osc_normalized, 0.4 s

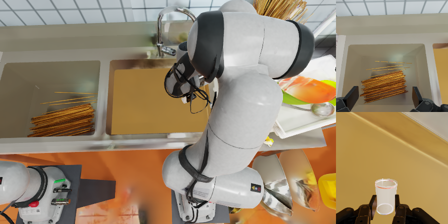R 413 -301 -62, -16 -7 -98, -87 -45 18, 34. L 345 362 389, 45 0 -89, -1 -100 -1, 90. Camera -11 -193 882, 35 -1 -94, -2 -100 0

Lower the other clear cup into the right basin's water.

[-0.004, 0.000, -0.093, 0.000, 0.000, 0.000, 0.24, 0.000, 0.000, 0.000, 0.000, 0.000, 0.000, -1.00]
